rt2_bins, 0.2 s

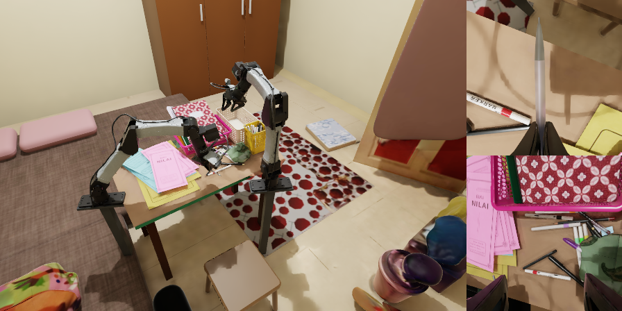R 283 -221 278, 12 50 -86, 40 -81 -42, 56. L 46 -105 105, -5 -24 -97, -72 69 -13, 6. Camera -866 -114 951, 76 -9 -65, -12 -99 0

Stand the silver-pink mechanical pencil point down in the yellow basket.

0 112 159 126 137 144 145 134 126 140 146 127 109 91 250
